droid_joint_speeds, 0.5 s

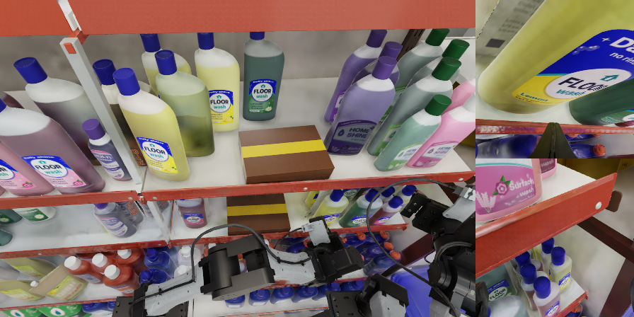R joints -32 24 51 -46 0 0, 168 -413 325, 80 -50 -33, -53 -85 0, 97. L joints -81 140 95 5 -46 -78, 211 -246 51, 80 -41 -45, -2 -76 65, 0. Camera -86 77 821, 62 -3 -78, -3 -100 2

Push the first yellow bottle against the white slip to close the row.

[0.00, 0.00, 0.00, 0.00, 0.00, 0.00, 0.00, 0.08, 0.04, 0.01, 0.11, 0.06, 0.11, 1.00]
